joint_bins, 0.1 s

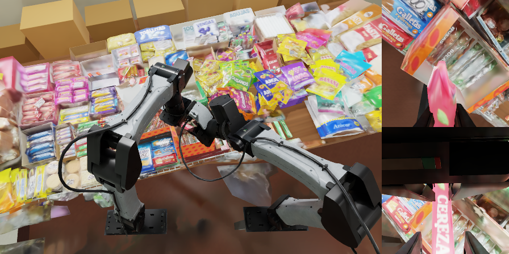R joints 37 80 52 -15 -16 -15, 284 34 262, 39 64 -66, 85 -52 0, 35. L joints -24 106 95 -78 5 -83, 312 81 251, -3 -9 -100, 85 -52 3, 17. Camera -44 38 922, 45 1 -89, -2 -100 -2

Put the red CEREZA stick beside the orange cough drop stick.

129 128 128 129 128 128 94 128 128 128 128 128 128 0
